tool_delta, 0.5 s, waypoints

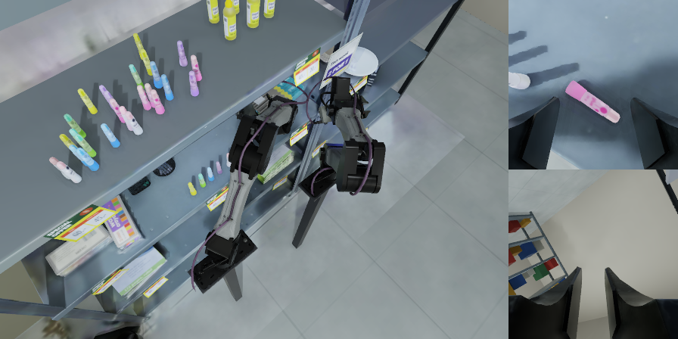R 393 845 720, 58 63 52, -20 -51 84, 24. L -34 923 640, -80 55 23, 29 1 96, 77. Camera 967, 0 87 49, 100 0 0

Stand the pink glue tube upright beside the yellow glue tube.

R501500500499500499499 L480499514499500500501
